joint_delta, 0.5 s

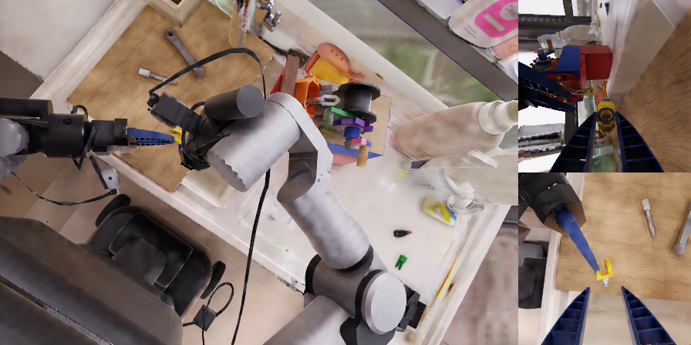R joints -74 -41 48 -107 -88 83 -110, 320 40 138, -7 44 -89, 99 11 -2, 41. L joints 26 20 1 -129 91 50 -106, 295 87 86, 59 -78 -21, -16 14 -98, 24. Camera 249 -71 743, 15 -8 -98, 56 -81 15

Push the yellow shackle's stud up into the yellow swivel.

R433585533656462568384501 L500500500500500500500476
